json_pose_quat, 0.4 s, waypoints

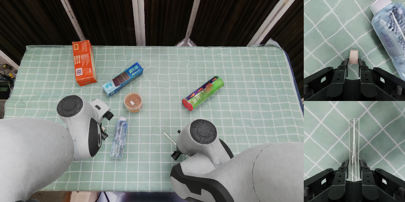R 341 -126 26, 0 1 -100, -74 67 1, 19. L 394 228 29, 1 1 -100, -59 -81 -1, 18. Camera 226 5 835, 37 0 -93, 5 -100 2
{"right": {"position": [0.341, -0.126, 0.026], "rotation": [0.002, -0.405, 0.914, 0.006], "gripper": 0.019}, "left": {"position": [0.394, 0.228, 0.029], "rotation": [0.006, -0.951, 0.310, -0.002], "gripper": 0.018}}

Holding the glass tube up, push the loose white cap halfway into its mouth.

{"right": {"position": [0.349, -0.113, 0.132], "rotation": [0.050, -0.539, 0.839, -0.060], "gripper": 0.000}, "left": {"position": [0.393, 0.224, 0.091], "rotation": [-0.042, -0.921, 0.382, 0.059], "gripper": 0.000}}
